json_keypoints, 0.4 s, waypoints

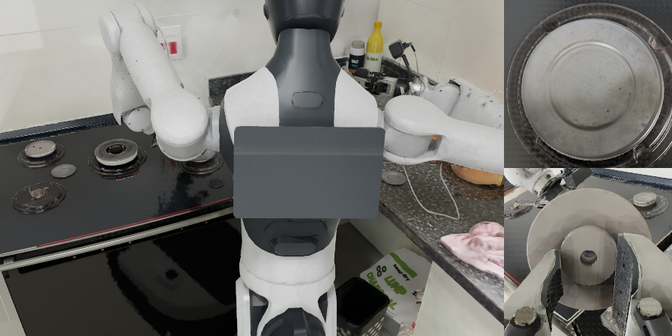R 312 -199 314, 42 91 7, 90 -40 -19, 28. L 447 252 51, 40 -66 -64, -87 -50 -3, 119. Camera -937 144 856, 83 -4 -55, -5 -100 0
{"right": {"points": [262.1, -307.7, 305.9, 290.5, -189.4, 318.8, 333.7, -208.6, 309.7]}, "left": {"points": [398.6, 330.5, 127.9, 386.4, 217.0, 49.0, 507.0, 286.6, 53.2]}}

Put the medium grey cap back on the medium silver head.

{"right": {"points": [262.0, -307.8, 306.1, 303.1, -195.1, 316.3, 321.1, -203.1, 312.5]}, "left": {"points": [398.7, 330.5, 81.4, 386.1, 216.9, 2.3, 507.5, 286.8, 6.7]}}
